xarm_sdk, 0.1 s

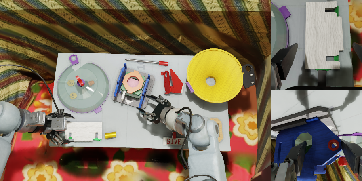R 419 -10 62, 42 64 -64, -84 55 0, 56. L 301 240 46, 5 -58 -82, -100 -8 0, 85. Camera 117 -5 1316, 27 2 -96, 7 -100 0
right.set_servo_cartesian([418.6, -10.1, 61.8, -180.0, 50.3, -123.3])
right.set_gripper_position(467)
left.set_servo_cartesian([300.7, 240.3, 46.4, -179.8, -35.3, -85.8])
left.set_gripper_position(716)

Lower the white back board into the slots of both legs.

right.set_servo_cartesian([426.0, -14.2, 60.3, -180.1, 49.9, -123.5])
right.set_gripper_position(468)
left.set_servo_cartesian([300.5, 240.5, 46.5, -179.8, -35.3, -85.8])
left.set_gripper_position(723)
